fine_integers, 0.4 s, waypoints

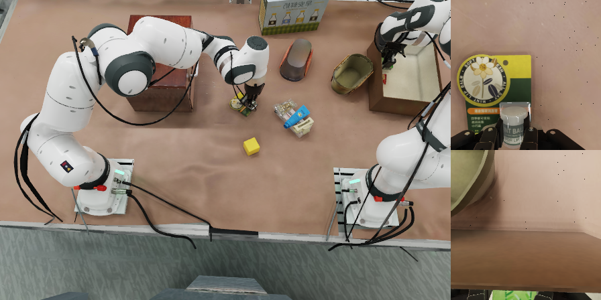R 592 -664 29, -1 0 -100, 99 -11 -1, 51. L 360 -61 24, -4 -2 -100, 76 -65 -2, 25. Camera -248 27 1080, 34 2 -94, 4 -100 0
59178,-66448,2912,-23348,-20936,153,5100,36031,-6059,2426,-28468,-13211,676,2498

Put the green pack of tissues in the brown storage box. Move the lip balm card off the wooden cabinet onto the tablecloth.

59701,-66535,2268,-23325,-20950,-23,1139,35889,-5781,2403,-28497,-13200,-17,3
